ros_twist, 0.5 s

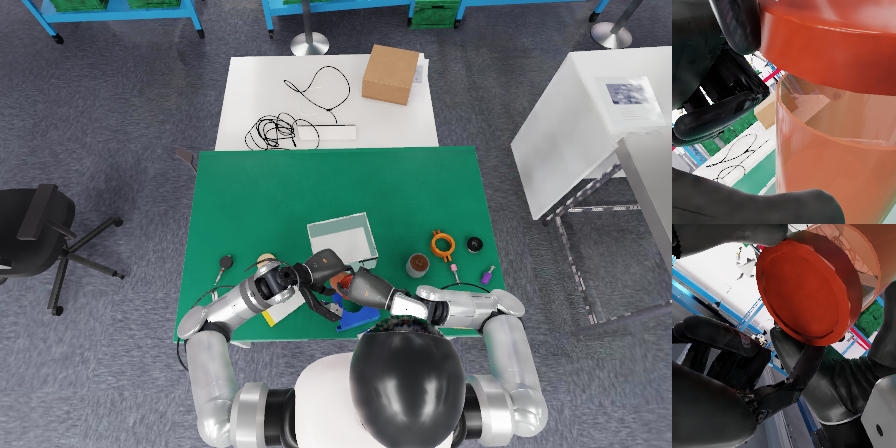R 296 11 323, 61 26 -75, 15 89 42, 64, tips 36 121 127, 47 165 149, 30 99 79, 7 105 80, -18 110 73. L 323 46 283, 10 -19 -98, -63 75 -21, 59, tips 86 -115 113, 94 -154 139, 48 -91 76, 27 -99 79, 11 -103 74. Camera 51 53 1287, 42 0 -91, -4 -100 -2

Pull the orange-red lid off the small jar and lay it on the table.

right_twist: {linear: {x: 0.000, y: 0.000, z: 0.000}, angular: {x: 0.00, y: 0.00, z: 0.00}}
right_gripper: {position: 0.019}
right_thumb: {thumb_x: 0.000, thumb_y: 0.000, thumb_z: 0.000}
right_index: {index_x: 0.000, index_y: 0.000, index_z: 0.000}
right_middle: {middle_x: 0.000, middle_y: 0.000, middle_z: 0.000}
right_ring: {ring_x: 0.000, ring_y: 0.000, ring_z: 0.000}
right_little: {little_x: 0.000, little_y: 0.000, little_z: 0.000}
left_twist: {linear: {x: -0.001, y: 0.000, z: -0.002}, angular: {x: 0.00, y: 0.00, z: -0.01}}
left_gripper: {position: 0.017}
left_thumb: {thumb_x: 0.000, thumb_y: 0.000, thumb_z: 0.000}
left_index: {index_x: 0.000, index_y: 0.000, index_z: 0.000}
left_middle: {middle_x: 0.000, middle_y: 0.000, middle_z: 0.000}
left_ring: {ring_x: 0.000, ring_y: 0.000, ring_z: 0.000}
left_little: {little_x: 0.000, little_y: 0.000, little_z: 0.000}
